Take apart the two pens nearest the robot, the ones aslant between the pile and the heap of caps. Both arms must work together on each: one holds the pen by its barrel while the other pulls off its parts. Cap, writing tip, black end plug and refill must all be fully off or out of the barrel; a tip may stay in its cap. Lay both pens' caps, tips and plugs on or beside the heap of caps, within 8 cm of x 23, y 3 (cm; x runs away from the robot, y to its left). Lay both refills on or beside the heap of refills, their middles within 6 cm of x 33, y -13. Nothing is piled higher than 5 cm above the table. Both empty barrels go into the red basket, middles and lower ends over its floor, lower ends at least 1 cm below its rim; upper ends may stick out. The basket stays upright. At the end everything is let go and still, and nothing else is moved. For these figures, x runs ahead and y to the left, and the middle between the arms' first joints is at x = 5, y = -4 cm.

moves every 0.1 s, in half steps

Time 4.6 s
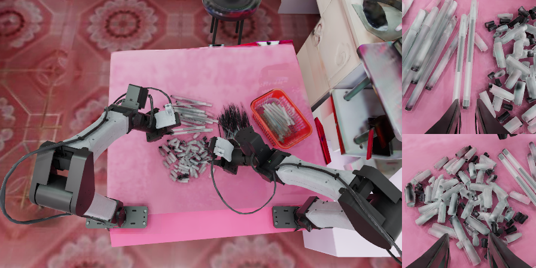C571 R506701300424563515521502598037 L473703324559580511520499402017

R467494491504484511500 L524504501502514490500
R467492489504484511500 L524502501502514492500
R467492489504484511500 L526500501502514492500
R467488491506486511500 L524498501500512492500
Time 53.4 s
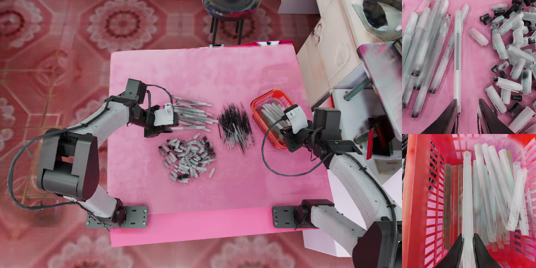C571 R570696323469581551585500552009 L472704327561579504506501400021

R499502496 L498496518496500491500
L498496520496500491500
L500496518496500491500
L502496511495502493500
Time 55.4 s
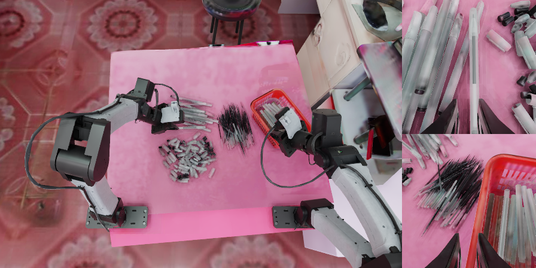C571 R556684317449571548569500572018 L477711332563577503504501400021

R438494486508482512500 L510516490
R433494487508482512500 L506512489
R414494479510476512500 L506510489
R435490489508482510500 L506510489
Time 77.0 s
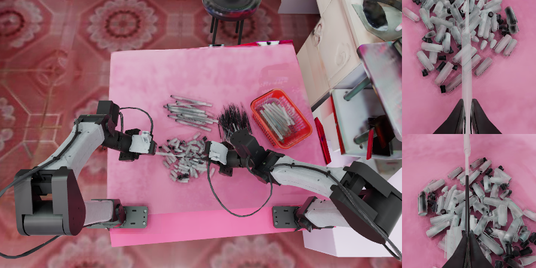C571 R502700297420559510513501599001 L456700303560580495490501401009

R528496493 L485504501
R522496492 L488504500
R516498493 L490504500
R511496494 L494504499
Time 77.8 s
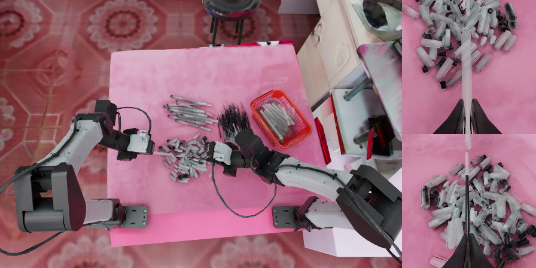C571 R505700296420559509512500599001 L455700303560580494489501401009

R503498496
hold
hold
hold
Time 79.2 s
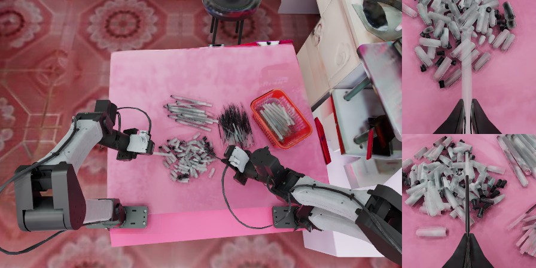C571 R519703297428558539547498588001 L455700303560580493489500401009

R546486546510568512500
R550488545510568512500
R554486545510568512500
R556484546512570513500
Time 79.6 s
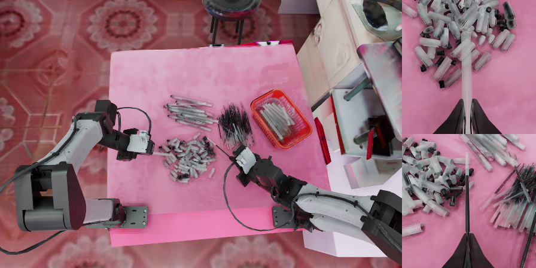C571 R526705300441556558568497573001 L455700303560580493489500401009

R557484544512570513500
R559486542512570513500
R563488541512570513500
R564490539514570513500
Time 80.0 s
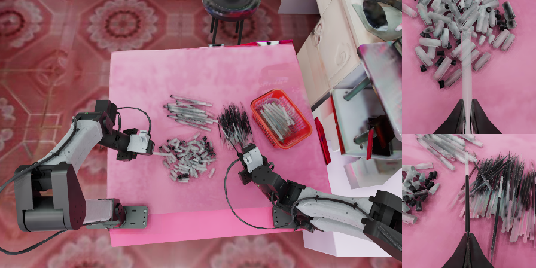C571 R533704304458552574586496551001 L455700303560580493489500401009

R559502532512562511500
R549508528511552508500
R538504524510540510500
R523500519510528510500
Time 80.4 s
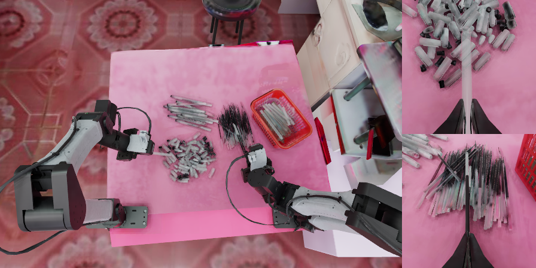C571 R540708306473551582594495534001 L455700303560580493489500401009

R511498514510520510500
R506500511511514508500
R504502511511512508500
R504500511511510508500
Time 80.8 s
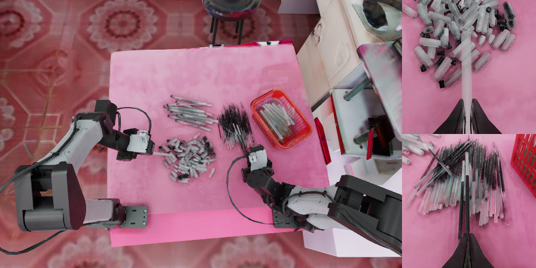C571 R541711306476551583595495531001 L455700303560580493489500401009

R502500511510510510500
R500492510510510510500
R500488510509510508500
R500484510509510508500
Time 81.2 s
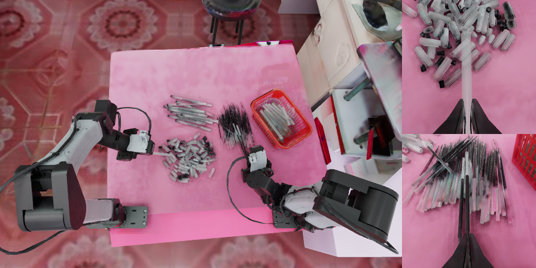C571 R541712307475550583595497531001 L455700303560580493489500401009

R502486509507510505500
R502486509507510505500
R502488509507510505500
R502488509507508505500
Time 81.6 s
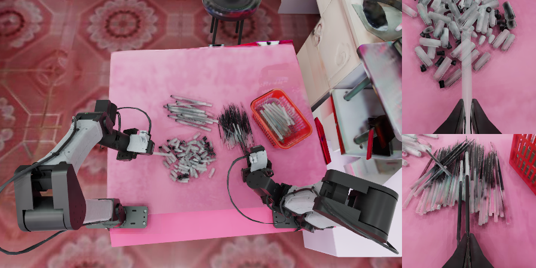C571 R541711307476548584596498528001 L455700303560580493489500401009

R501492506505506503500
R499496504
hold
hold
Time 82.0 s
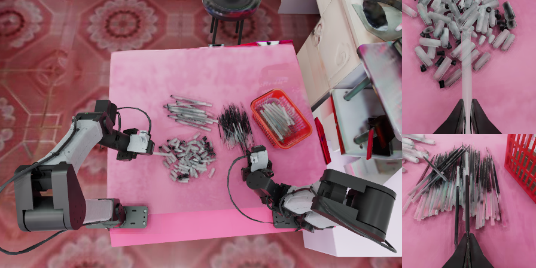C571 R542711308478546586597498526001 L455700303560580493489500401009

hold
hold
hold
R498500500500498500525
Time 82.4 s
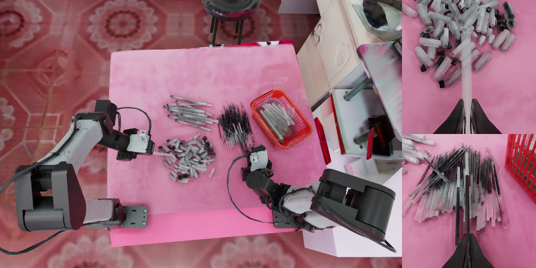C571 R541711308478546586597498526006 L455700303560580493489500401009

R500502500500498500525
R500502500498498500514
hold
hold
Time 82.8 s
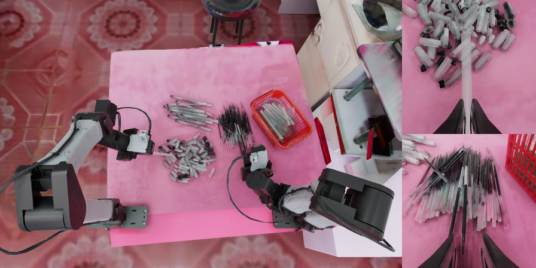C571 R541711308478546586597498526025 L455700303560580493489500401009

hold
R496478497
R493454495
R483452495498490498500 L519500498
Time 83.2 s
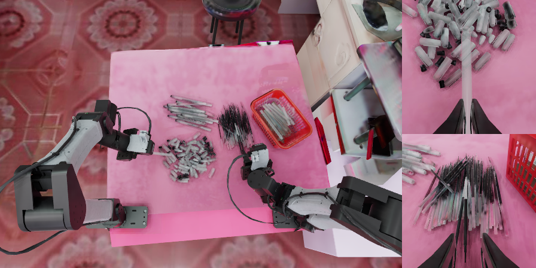C571 R539704308475543587596503527025 L455700303560580493489500401009

R480476488496480489500 L538500493
R478514479490466478500 L553500490
R466518475490454478500 L560500485
R452508476493448484500 L560498487
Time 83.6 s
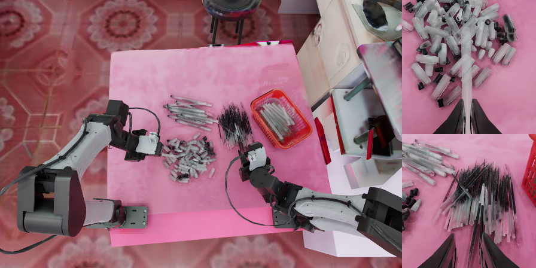C571 R535702306464546581591499541025 L462700302559580491486500401009

R443502477494446489500 L561496490498494498493
R438500475494442491500 L561498490498492498493
R433494477495442493500 L561498490498492498493
R429490478497440495500 L561498490500492498493
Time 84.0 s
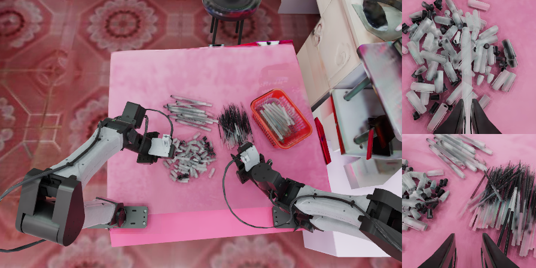C571 R528702304448551568578497562025 L472700299559580490485499401009

R428490473497440495500 L560496494500492498493
R430494472495440493500 L539498498502492498493
R432496470495440493500 L518500502502492498493
R435498469495440493500 L503500505504492501493
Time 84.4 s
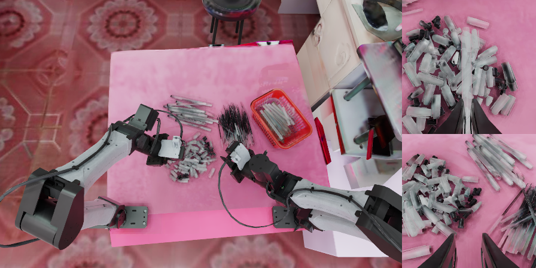C571 R518700301433553552560497580025 L479700298560580490487497401009

R437500467493438493500 L498500502504494501493
R438500465493438493500
R440498466493438493500
R442502466493438495500
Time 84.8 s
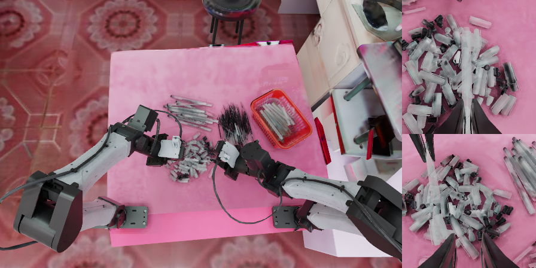C571 R508699299423556531536498593025 L478700298560580492489498401009

R447504467493440495500
R447508469493452495500
R449508471495466497500
R462508476496478497500
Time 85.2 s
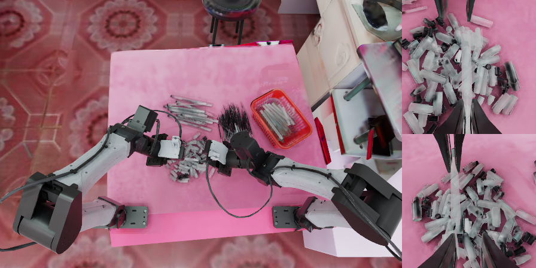C571 R500699298420558515518499598025 L478700298560580493489499401009

R467508481496486499500
R468506488496490499500
R467504493496492499500
R469504494498494500500
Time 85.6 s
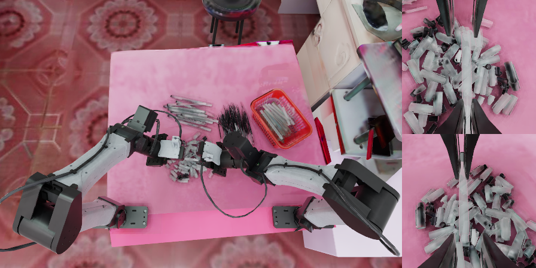C571 R496700297420559512514499599025 L478700298560580493489499401009

R477504493
R479506494
R478504500
R475502503
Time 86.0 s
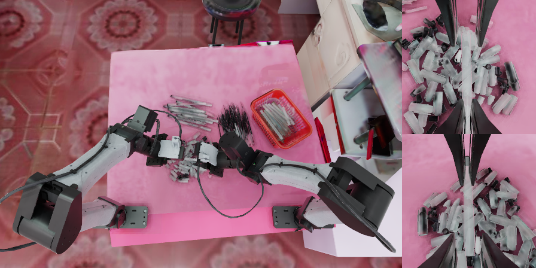C571 R493700296420559510512499599025 L478700298560580493489499401009

R477502504
R484504501
R488504500
R490504500
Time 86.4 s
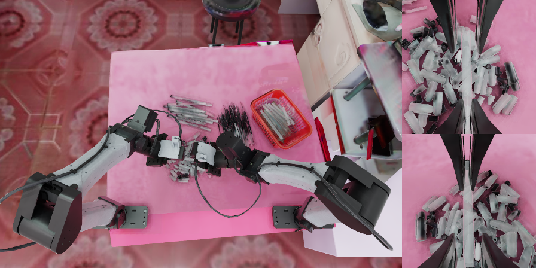C571 R492700296420559510512499599025 L478700298560580493489499401009

R490502500
R492502500
R492502500
R492502500
R496500501
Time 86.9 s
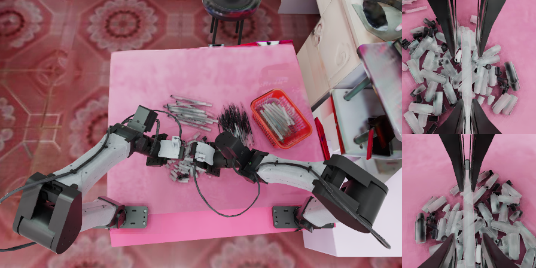C571 R491701296420560510512500599025 L478700298560580493489499401009

hold
R498496502
hold
hold
hold
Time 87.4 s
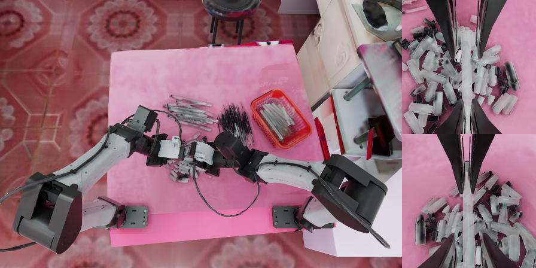C571 R491701296420559510512500599025 L478700298560580493489499401009

hold
hold
R500500500500500500475
R500500500500500500475
R500500500500500500491
